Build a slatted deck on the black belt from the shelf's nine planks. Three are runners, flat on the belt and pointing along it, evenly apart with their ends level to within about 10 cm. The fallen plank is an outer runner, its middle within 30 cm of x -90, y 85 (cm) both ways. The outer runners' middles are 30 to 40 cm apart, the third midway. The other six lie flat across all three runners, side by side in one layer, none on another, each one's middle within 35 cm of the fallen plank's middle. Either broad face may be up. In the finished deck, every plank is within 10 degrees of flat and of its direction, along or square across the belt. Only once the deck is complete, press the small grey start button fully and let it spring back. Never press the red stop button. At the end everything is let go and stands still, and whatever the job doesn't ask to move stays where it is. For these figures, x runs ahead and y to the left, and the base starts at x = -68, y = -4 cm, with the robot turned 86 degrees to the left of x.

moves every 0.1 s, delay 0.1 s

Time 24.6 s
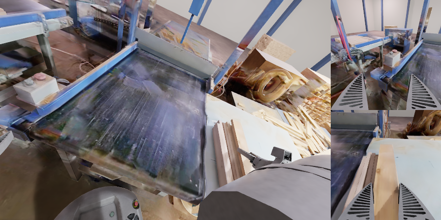C544 R658629336514565575598499482068e607546201 L412607294466538586593500536119e471552142 E471551

R462501512
R462501513
R462501514
R461500514
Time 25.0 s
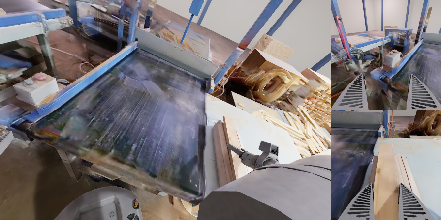C544 R644629340515565574598498482068e606547199 L412607294466538586593500536119e471552142 E471551

R461499514
R461499515
R461500515
R460499516501500501490e496518506
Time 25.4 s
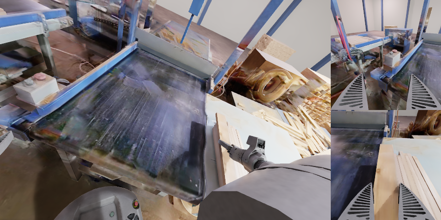C544 R630630344515565574598498482068e605550200 L412607294466538586593500536119e471552142 E471551

R461499516e496520508
R460499516
R460499516
R460499517
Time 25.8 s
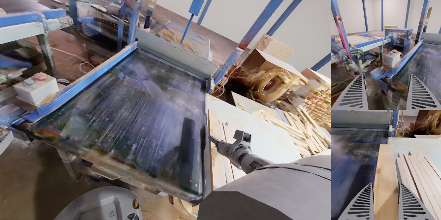C544 R616630348515566574598498481068e604557203 L412607294466538586593500536119e471552142 E471551

R461499517
R461499517
R461499517501500500490
R460499517
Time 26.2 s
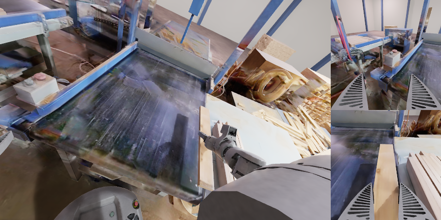C544 R602632352516566574598498481068e603565208 L412607294466538586593500536119e471552142 E471551

R460499518
R461499518
R463498519
R463497519e477535521
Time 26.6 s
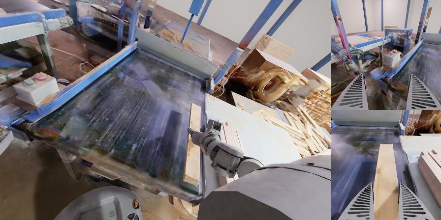C544 R587634356516566573598498480068e600575216 L412607294466538586593500536119e471552142 E471551

R463498519e469537520
R463498518
R464498518
R465499518502501500490e462529520
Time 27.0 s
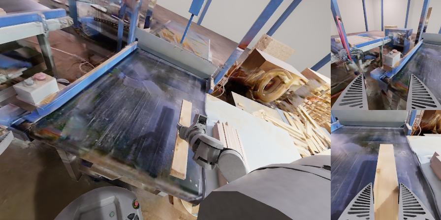C544 R572636361515566573598498481068e591587223 L412607294466538586593500536119e471552142 E471551

R465499519e453529518
R464500518
R465500517
R464500516e448515513
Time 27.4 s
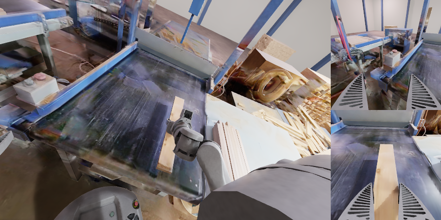C544 R559637366516565574598497481068e575596230 L412607294466538586593500536119e471552142 E471551

R463500516e449511512
R460501515
R461501516
R465500516501501501490e462502513
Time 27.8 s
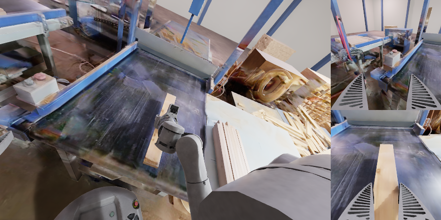C544 R545639370516566574598498481068e558600234 L412607294466538586593500536119e471552142 E471551

R464500516e459500512
R460501515
R461502515
R464502516e467495511
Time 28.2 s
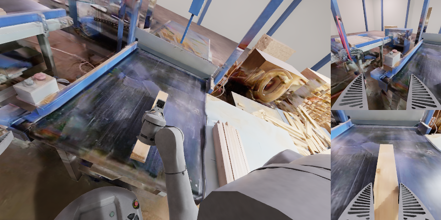C544 R531642375516566573598498480068e545600238 L412607294466538586593500536119e471552142 E471551

R470507514e468493505
R472512510
R480511508
R487509507e487496500
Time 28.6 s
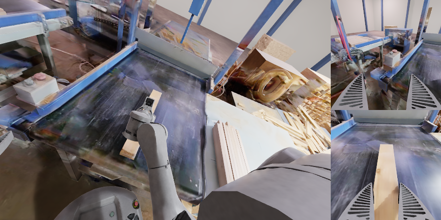C544 R521647378517566573598498479068e536599240 L412607294466538586593500536119e471552142 E471551

R492508506e487495497
R494509502
R497508501
R498506502
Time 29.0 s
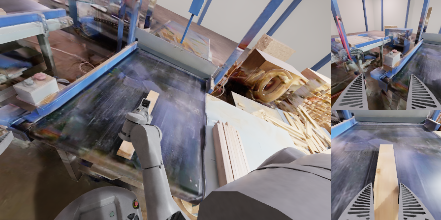C544 R518651379516565574598499480068e533597239 L412607294466538586593500536119e471552142 E471551

R498503502
R499502502
R499503502
R500504502e496498499
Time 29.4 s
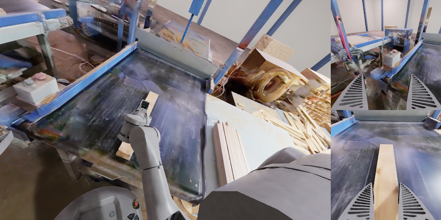C544 R518653379516566574598499479068e533597239 L412607294466538586593500536119e471552142 E471551

R500503502e496498499
R498502501
R498499501
R498499501
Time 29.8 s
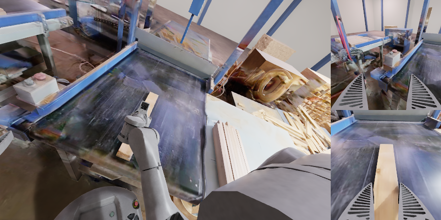C544 R518655380517565574598499479068e533597239 L412607294466538586593500536119e471552142 E471551

R498499501
R498498501
R498498501
R499499501
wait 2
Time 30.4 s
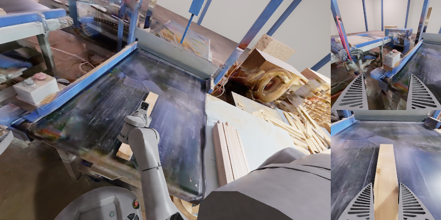C544 R518655380516565574598499480068e533597239 L412607294466538586593500536119e471552142 E471551

hold
R499501501
R499502501
R499503500
R499504500
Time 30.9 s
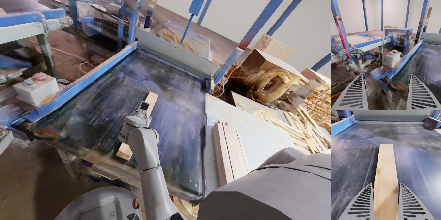C544 R518655380516565574598499479068e533597239 L412607294466538586593500536119e471552142 E471551

R500500500
hold
hold
hold
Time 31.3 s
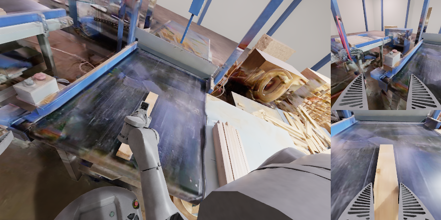C544 R518655380516565574598499479068e533597239 L412607294466538586593500536119e471552142 E471551

hold
R500500501500500500514
R500500501501501500507
R500500501501501500506
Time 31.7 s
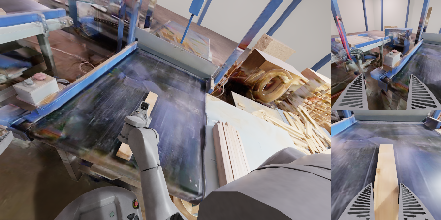C544 R518655380516565574598499479070e533597239 L412607294466538586593500536119e471552142 E471551

hold
hold
hold
R500488500
R500475500
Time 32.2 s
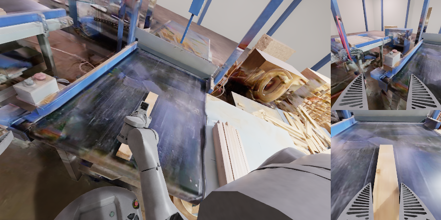C544 R518654380517564575598499479073e533597239 L412607294466538586593500536119e471552142 E471551

R506464498
R511460497
R521473492
R530488489499499501500
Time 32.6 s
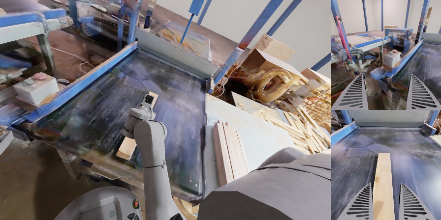C544 R522641379517564575598499479073e532596238 L412607294466538586593500536119e471552142 E471551

R533497486
R533498485
R533499485
R534499485
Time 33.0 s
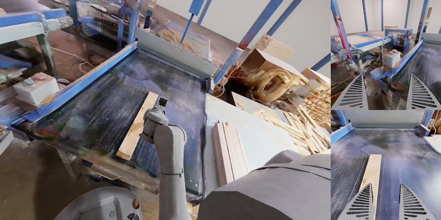C544 R535638375516565575598499479073e537597234 L412607294466538586593500536119e471552142 E471551

R533498485
R533498484
R533499485
R532499485
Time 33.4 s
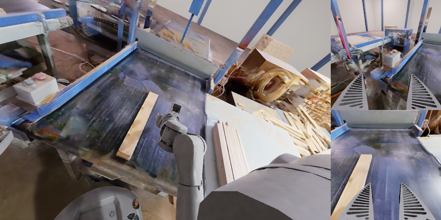C544 R549636370516565575598499479073e545596228 L412607294466538586593500536119e471552142 E471551

R532499485500499500500e527496483
R532498485e531495483
R534497485
R533497486
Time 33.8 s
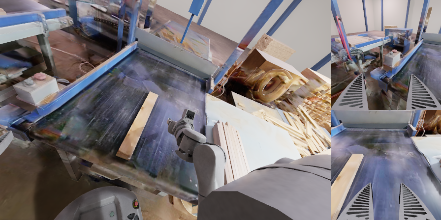C544 R563635364516565575598500480073e554595223 L412607294466538586593500536119e471552142 E471551

R532498486500498500500
R531497486e528489483
R532498485
R533497485
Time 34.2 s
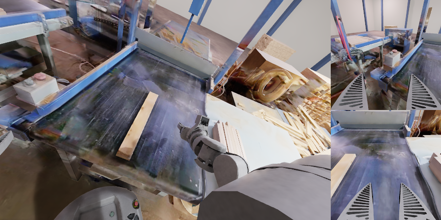C544 R577634359515564575598500481073e563592217 L412607294466538586593500536119e471552142 E471551

R532498485
R531498486
R532498485e523483484
R533499485e523481483
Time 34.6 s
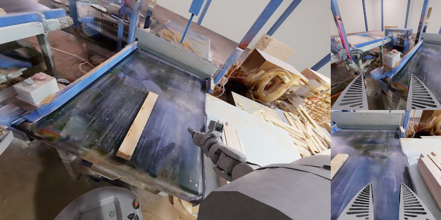C544 R591632354515564575598500481073e571586211 L412607294466538586593500536119e471552142 E471551

R534500485
R532501485
R533501485
R533501485499499500500
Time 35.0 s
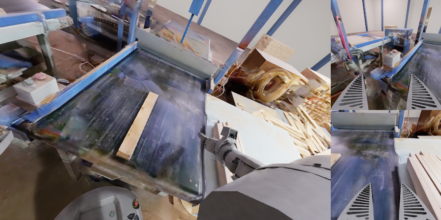C544 R605631349515564575598499482073e578580205 L412607294466538586593500536119e471552142 E471551

R533502485
R533502485
R534501485
R534501486
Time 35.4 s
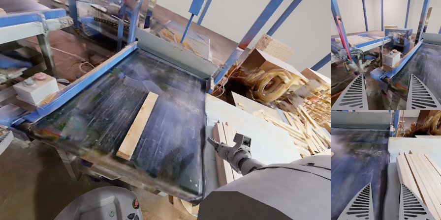C544 R619632344514565575598499482073e582574201 L412607294466538586593500536119e471552142 E471551

R534502486
R534502486500499500500
R534501486
R535501486
